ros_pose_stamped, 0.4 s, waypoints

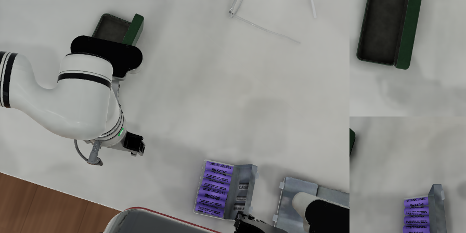R 180 -79 59, 32 46 -83, 6 -88 -46, 9. L 234 155 92, 0 -1 -100, 6 -100 1, 54. Camera 96 16 1017, 22 6 -97, 28 -96 0
right_pose: {position: {x: 0.1798, y: -0.0792, z: 0.0588}, orientation: {x: -0.957, y: 0.010, z: -0.162, w: 0.241}}
right_gripper: {position: 0.0089}
left_pose: {position: {x: 0.2342, y: 0.1549, z: 0.0922}, orientation: {x: 1.000, y: 0.029, z: -0.003, w: 0.003}}
left_gripper: {position: 0.0540}

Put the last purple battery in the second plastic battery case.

right_pose: {position: {x: 0.1795, y: -0.0787, z: 0.0586}, orientation: {x: -0.957, y: 0.010, z: -0.162, w: 0.241}}
right_gripper: {position: 0.0059}
left_pose: {position: {x: 0.2356, y: 0.1574, z: 0.0922}, orientation: {x: 1.000, y: 0.031, z: -0.003, w: 0.002}}
left_gripper: {position: 0.0542}
